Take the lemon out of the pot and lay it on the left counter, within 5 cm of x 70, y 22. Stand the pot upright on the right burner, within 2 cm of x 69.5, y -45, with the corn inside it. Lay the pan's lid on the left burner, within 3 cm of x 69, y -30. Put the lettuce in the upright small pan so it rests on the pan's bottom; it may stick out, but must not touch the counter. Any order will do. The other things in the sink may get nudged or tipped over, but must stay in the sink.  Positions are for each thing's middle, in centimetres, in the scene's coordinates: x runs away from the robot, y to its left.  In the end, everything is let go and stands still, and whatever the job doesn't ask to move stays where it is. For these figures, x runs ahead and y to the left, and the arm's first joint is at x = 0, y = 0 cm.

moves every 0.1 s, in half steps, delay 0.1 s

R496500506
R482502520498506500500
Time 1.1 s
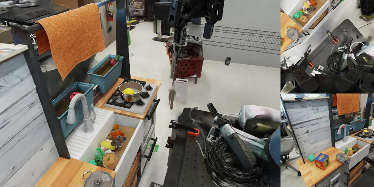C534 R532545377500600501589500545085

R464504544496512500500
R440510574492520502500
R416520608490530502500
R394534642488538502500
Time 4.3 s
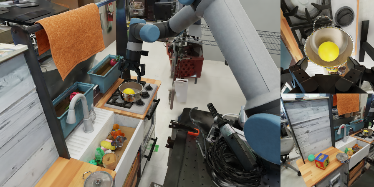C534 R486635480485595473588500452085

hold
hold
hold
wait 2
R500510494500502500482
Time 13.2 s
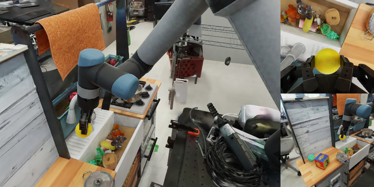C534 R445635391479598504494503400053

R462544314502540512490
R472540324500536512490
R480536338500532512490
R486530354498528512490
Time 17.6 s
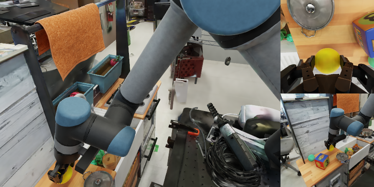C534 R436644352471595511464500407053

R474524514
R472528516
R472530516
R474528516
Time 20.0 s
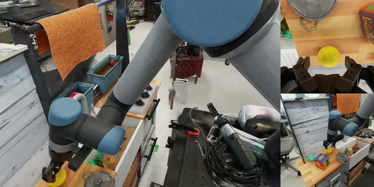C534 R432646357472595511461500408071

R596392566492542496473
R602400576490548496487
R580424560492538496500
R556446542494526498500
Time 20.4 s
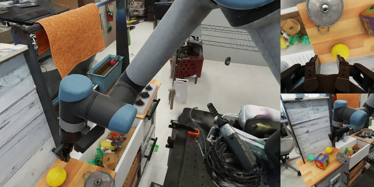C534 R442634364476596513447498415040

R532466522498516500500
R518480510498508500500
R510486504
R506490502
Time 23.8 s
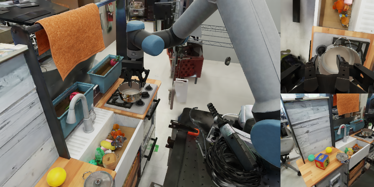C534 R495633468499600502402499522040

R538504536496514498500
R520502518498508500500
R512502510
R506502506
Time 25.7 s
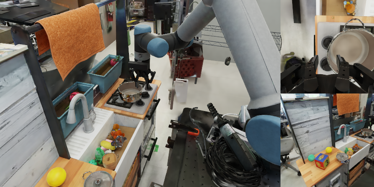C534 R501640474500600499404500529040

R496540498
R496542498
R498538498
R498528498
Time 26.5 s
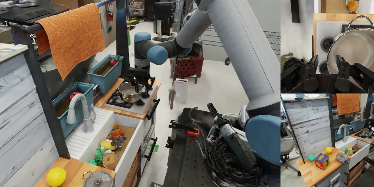C534 R501648474500600499404500529040

hold
R498498498500500500469
R498498498500500500482
R498498498500500500493
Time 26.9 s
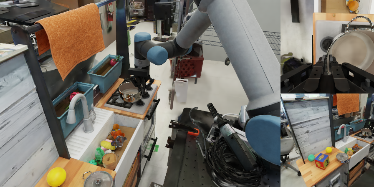C534 R501648475500600500404500528007

R498498498500500498493
R498498496500500498493
hold
R500500496
R500500494
R500500494
R498478498502500508493
R498456500504500514493
R500436528504500516493
R506422558504500514494
R510414586504500510494
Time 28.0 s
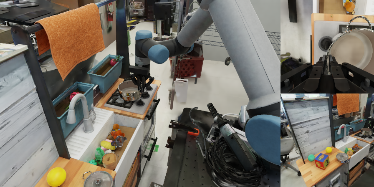C534 R500645476496600501404496528006

R512408606502500506494
R512406618
R512404624
R512424596
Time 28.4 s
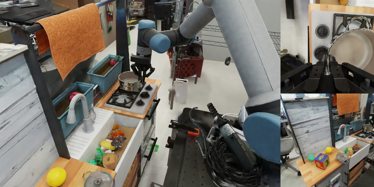C534 R501635486493600501404493528006

R510448568
R510470540
R508484522
R508492512
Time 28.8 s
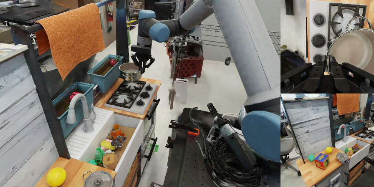C534 R501628496492600502404492527006

R508494506
R506498504
R504498502
hold
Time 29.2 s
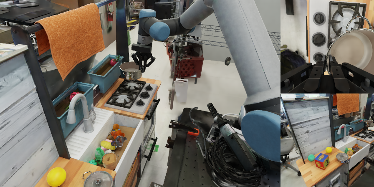C534 R502627497492600502404492528006

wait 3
R500508506
R500518514
R500524518
R500532524
R500536528
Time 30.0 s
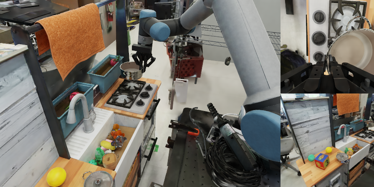C534 R502628498492600502404492528006

R500536526
R500538528
R500540528
R500538528
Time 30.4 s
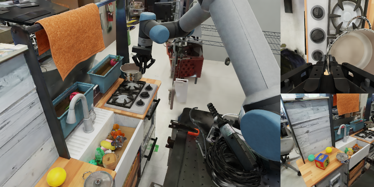C534 R502632501492600502404492528006

R500540528
R500542528
R500540526
R500542526
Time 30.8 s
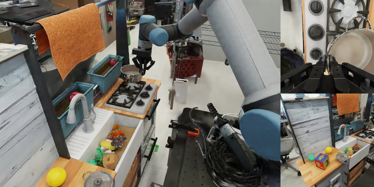C534 R502636504492600502404492528006

R502542526
R502540524
R502544520
R500546516
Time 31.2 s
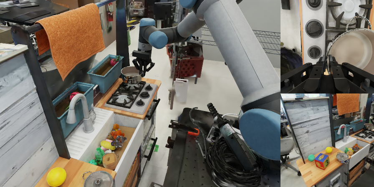C534 R502641508492600502404492528006

R500546512
R500536508
R500526504
R500518502
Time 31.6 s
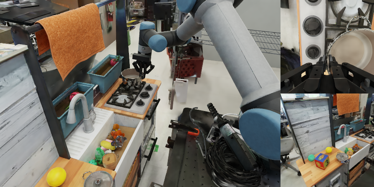C534 R502645509492600502404492528006

R500512500
R500508500500500500528
R500504500500500500528
R500500500500500500528
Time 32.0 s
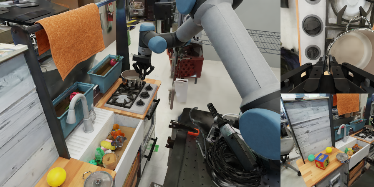C534 R502647509492600502404492528006

R500498500500500500528
R506460492500496500522
R510422484500494498508
R526400458500480498500
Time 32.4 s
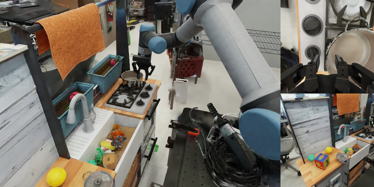C534 R503646509492600502404492528034

R542390434500470496500
R538412440502472498500
R532440452502480498500
R520462470500488498500
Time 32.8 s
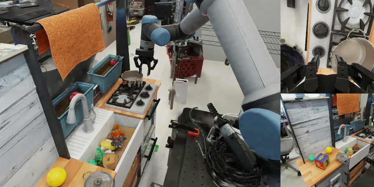C534 R506635504493600501402493519034

R512478484500494498500
R506486492
R504490494
R504492496
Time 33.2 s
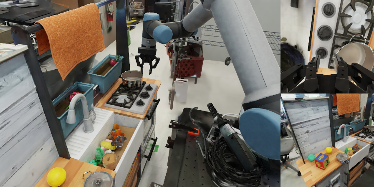C534 R508632501493600501401493515034

R502496498
hold
hold
hold
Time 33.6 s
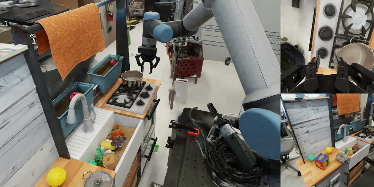C534 R508631501494600501401494515034

hold
R486502488500498500500
R450506452500490500500
R398512392500480500500
R338520316500468498500
R354516332500470498500
R322520270500460498500
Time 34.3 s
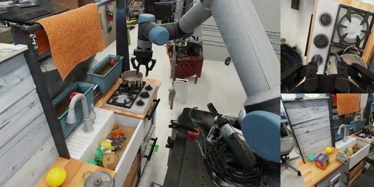C534 R499633491494600500401494509034

R364516318500468498500
R340520248500458498500
R376516298500468498500
R358520222500456496500
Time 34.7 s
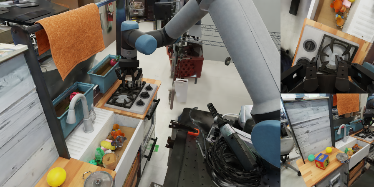C534 R482635468495600499400495495034

R392516276500466498500
R384520202502454496500
R414514264502464498500
R416518194502454496500
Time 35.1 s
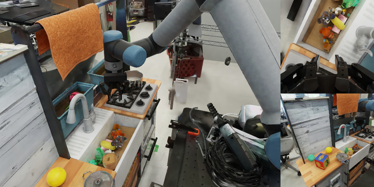C534 R468637439497600499402497480034

R440514260502464498500
R450518200502456498500
R466514266500464498500
R480516220502458498500
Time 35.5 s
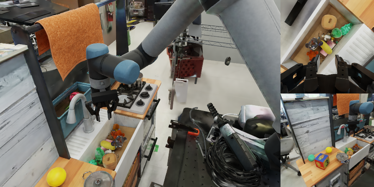C534 R460639408498600499407498465034

R490512284500466498500
R504512252502462498500
R518512246502460498500
R518510294502468498500
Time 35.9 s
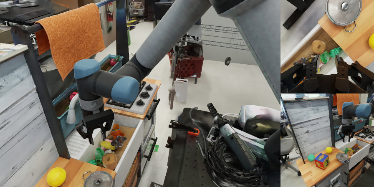C534 R458641384499600499412499453034

R524508308502470498500
R524506352502476498500
R518504394500482500500
R512502428500488500500
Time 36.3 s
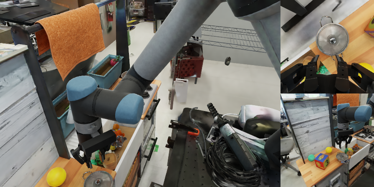C534 R461642360500600500419500442034

R506502456500492500500
R502500472
R500500480
R500500482
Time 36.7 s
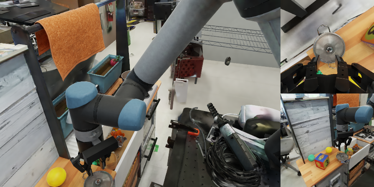C534 R462642353501600500421501439034

R500500486
R500500490
R498500494
hold
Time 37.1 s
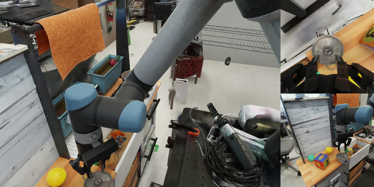C534 R462642351501600500422501438034

hold
hold
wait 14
R502514502
R502526502
